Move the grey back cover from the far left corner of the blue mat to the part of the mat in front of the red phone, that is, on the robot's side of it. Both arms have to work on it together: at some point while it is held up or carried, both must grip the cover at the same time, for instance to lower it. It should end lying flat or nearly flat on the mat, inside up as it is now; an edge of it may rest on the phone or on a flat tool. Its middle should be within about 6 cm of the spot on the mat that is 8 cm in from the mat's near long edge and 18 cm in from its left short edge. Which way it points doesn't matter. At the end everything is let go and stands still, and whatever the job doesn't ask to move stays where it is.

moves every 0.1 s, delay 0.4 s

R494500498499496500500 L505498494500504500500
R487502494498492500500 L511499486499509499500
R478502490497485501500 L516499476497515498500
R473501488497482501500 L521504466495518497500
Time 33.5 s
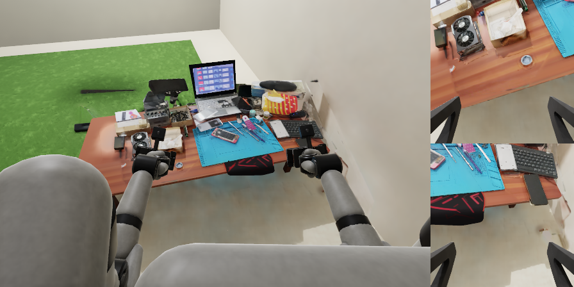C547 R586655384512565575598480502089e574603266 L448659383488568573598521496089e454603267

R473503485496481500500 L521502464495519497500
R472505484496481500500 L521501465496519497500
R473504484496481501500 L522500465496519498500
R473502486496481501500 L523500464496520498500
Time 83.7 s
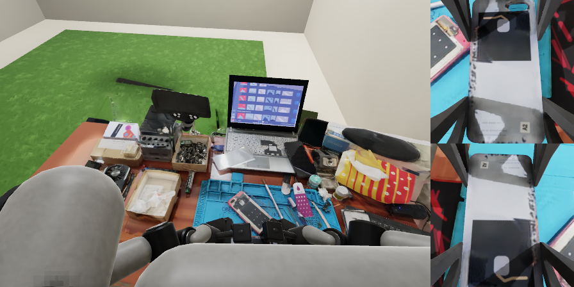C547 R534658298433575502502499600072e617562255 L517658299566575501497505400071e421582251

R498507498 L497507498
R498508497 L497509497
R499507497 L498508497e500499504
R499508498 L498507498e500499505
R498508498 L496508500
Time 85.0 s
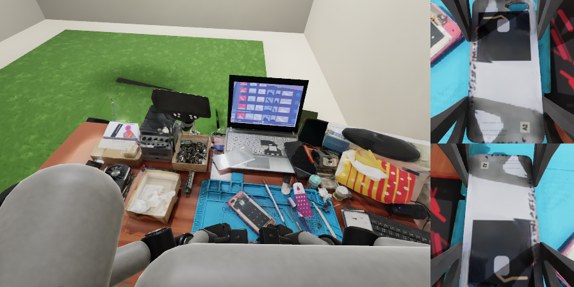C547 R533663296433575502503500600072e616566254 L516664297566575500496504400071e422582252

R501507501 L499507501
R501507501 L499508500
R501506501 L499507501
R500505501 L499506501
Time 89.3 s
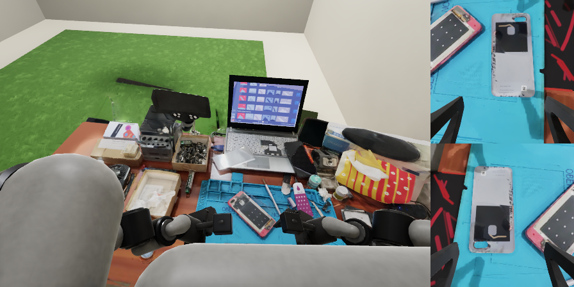C547 R543649300434575502502499600083e620549254 L505650301565576500496504400082e413566256

hold
hold
hold
hold
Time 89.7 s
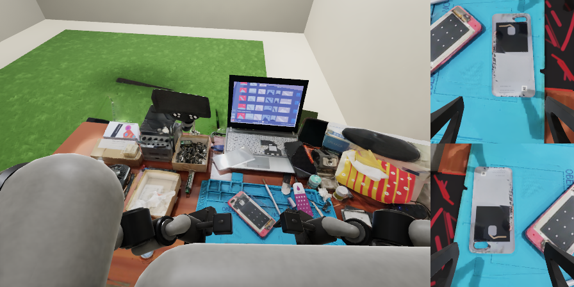C547 R543649300434575502502499600083e620549254 L505650301565576501496504400082e413566256

hold
hold
hold
hold
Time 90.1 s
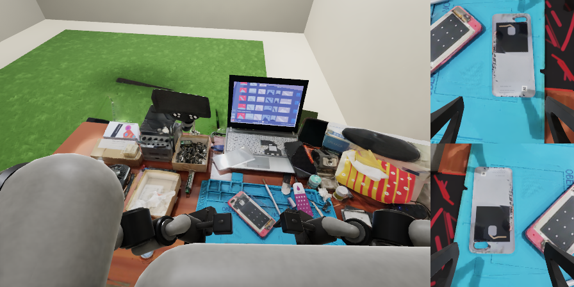C547 R543649300434575502502499600083e620549254 L505650301565576501496504400082e413566256

done
